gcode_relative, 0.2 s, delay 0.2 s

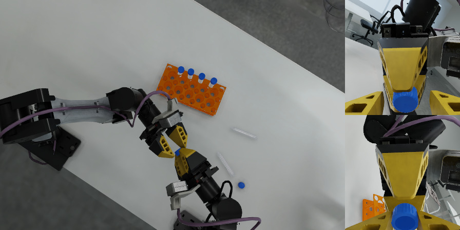R 193 -91 242, 34 93 -10, 54 -10 84, 20. L 196 -73 243, -32 -94 11, -78 33 54, 40. Camera 211 -50 971, 8 5 -100, 55 -84 0

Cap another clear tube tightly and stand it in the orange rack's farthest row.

T1 G91 G1 X0.0 Y0.0 Z0.0 A0.0 B0.0 C0.0 S7.2
T2 G91 G1 X0.0 Y0.0 Z0.0 A0.0 B0.0 C0.0 S20.2
